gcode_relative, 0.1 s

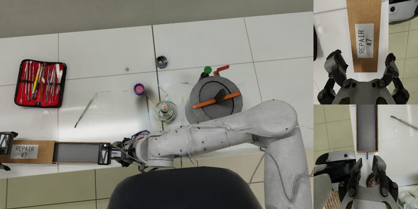R 267 147 63, 8 66 -74, 99 -12 0, 30. L 310 527 58, -5 -46 -88, -99 12 0, 113. Camera 188 6 993, 26 -3 -97, -10 -100 0

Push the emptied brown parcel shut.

T1 G91 G1 X0.2 Y1.8 Z-8.0 A0.0 B0.0 C0.0 S29.6
T2 G91 G1 X0.2 Y0.1 Z-6.2 A0.0 B0.0 C0.0 S113.7
